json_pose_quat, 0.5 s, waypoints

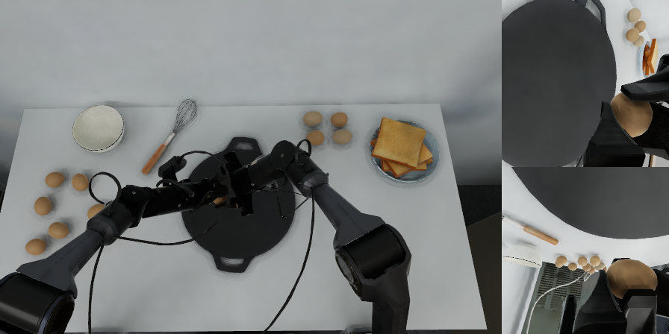R 340 36 118, -11 73 -68, -95 -27 -14, 50. L 343 39 117, 30 -70 -65, 7 -66 75, 41. Camera 67 -48 985, 36 1 -93, -2 -100 -1
{"right": {"position": [0.340, 0.036, 0.118], "rotation": [0.291, -0.749, 0.528, 0.276], "gripper": 0.050}, "left": {"position": [0.343, 0.039, 0.117], "rotation": [0.401, 0.903, 0.094, 0.124], "gripper": 0.041}}

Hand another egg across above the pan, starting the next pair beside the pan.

{"right": {"position": [0.341, 0.035, 0.116], "rotation": [0.286, -0.749, 0.529, 0.276], "gripper": 0.045}, "left": {"position": [0.342, 0.038, 0.118], "rotation": [0.399, 0.904, 0.095, 0.121], "gripper": 0.059}}
